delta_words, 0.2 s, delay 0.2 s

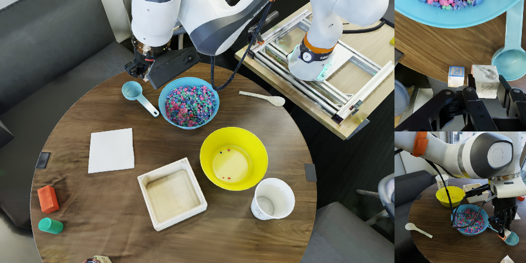R -140 581 500, -23 94 26, -76 -1 -65, 30. Camera 677, 1 89 46, 100 -1 0

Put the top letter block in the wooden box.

R right 17 up 16 near 62 ccw 23 close 30
